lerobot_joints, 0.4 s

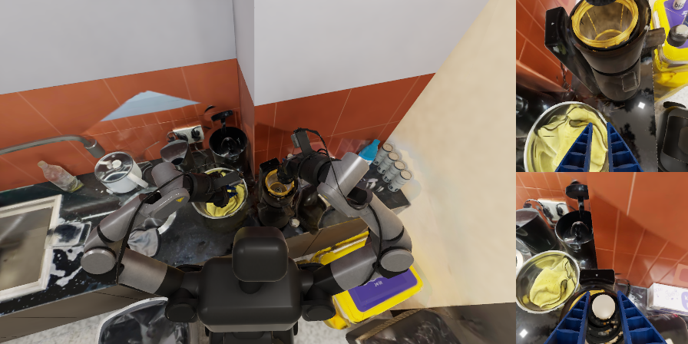R joints 17 -138 -87 -91 60 -81 118, 380 -133 479, 69 34 -64, 44 -90 0, 28. L joints 24 132 83 -106 -38 -68 -74, 312 62 367, 34 -57 -75, -93 -34 -17, 14. Camera -91 -16 1164, 52 -1 -85, -1 -100 1
{"right_j1.pos": 16.6, "right_j2.pos": -137.9, "right_j3.pos": -86.8, "right_j4.pos": -90.8, "right_j5.pos": 60.3, "right_j6.pos": -81.1, "right_j7.pos": 118.4, "right_grip.pos": 28, "left_j1.pos": 24.0, "left_j2.pos": 132.5, "left_j3.pos": 82.6, "left_j4.pos": -106.2, "left_j5.pos": -38.0, "left_j6.pos": -68.5, "left_j7.pos": -74.4, "left_grip.pos": 14}

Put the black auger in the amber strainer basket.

{"right_j1.pos": 15.1, "right_j2.pos": -134.8, "right_j3.pos": -80.6, "right_j4.pos": -104.7, "right_j5.pos": 61.5, "right_j6.pos": -71.4, "right_j7.pos": 124.2, "right_grip.pos": 0, "left_j1.pos": 24.0, "left_j2.pos": 132.5, "left_j3.pos": 82.6, "left_j4.pos": -106.2, "left_j5.pos": -38.0, "left_j6.pos": -68.5, "left_j7.pos": -74.4, "left_grip.pos": 14}
